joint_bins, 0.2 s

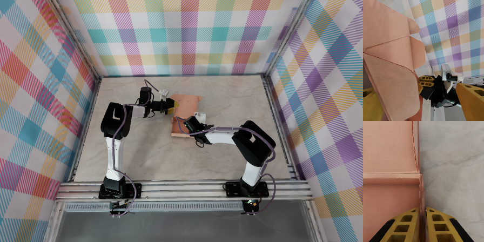R joints 45 102 50 -6 28 41, 331 -85 36, 65 -1 -76, -5 -100 -3, 6. L joints -14 129 74 25 75 -43, 425 33 102, -2 -99 -14, -31 -12 94, 89. Camera -162 0 963, 50 0 -86, -1 -100 -1

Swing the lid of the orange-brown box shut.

128 128 128 128 128 128 0 128 128 128 129 128 128 246
